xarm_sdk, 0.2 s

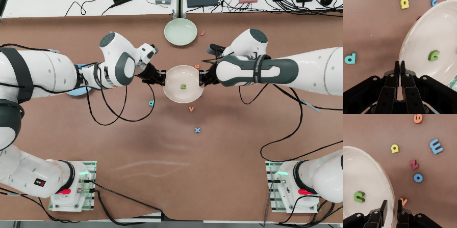R 409 -102 168, 0 41 -91, -1 -91 -41, 21. L 413 87 170, -1 -48 -88, -2 -88 48, 5. Camera -42 22 1037, 33 3 -94, 0 -100 -3
right.set_servo_cartesian([409.1, -102.5, 168.5, -155.8, 0.1, -0.8])
right.set_gripper_position(197)
left.set_servo_cartesian([413.0, 87.3, 170.2, 151.5, -0.2, -1.4])
left.set_gripper_position(52)

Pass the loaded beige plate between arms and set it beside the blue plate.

right.set_servo_cartesian([409.2, -102.4, 167.5, -155.8, 0.6, -1.0])
right.set_gripper_position(385)
left.set_servo_cartesian([413.1, 89.2, 169.3, 151.6, 0.0, -1.1])
left.set_gripper_position(2)
